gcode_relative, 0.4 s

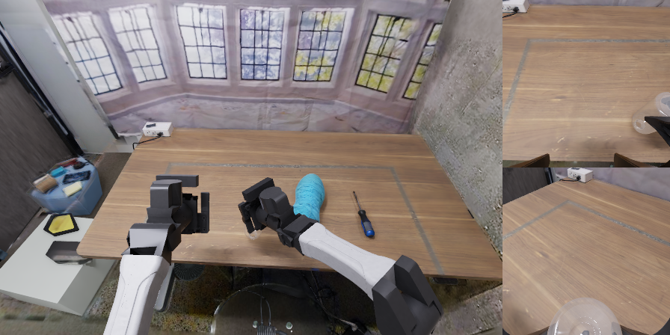R 399 93 142, 65 57 -50, 64 -77 -3, 58. L 312 253 247, 76 0 -65, 1 -100 0, 74. Camera -46 61 842, 69 5 -72, 5 -100 -2

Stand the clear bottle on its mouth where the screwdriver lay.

T1 G91 G1 X0.1 Y-0.2 Z0.3 A0.1 B-0.3 C0.1 S40.5
T2 G91 G1 X-0.6 Y0.7 Z0.2 A0.0 B0.0 C0.0 S73.2
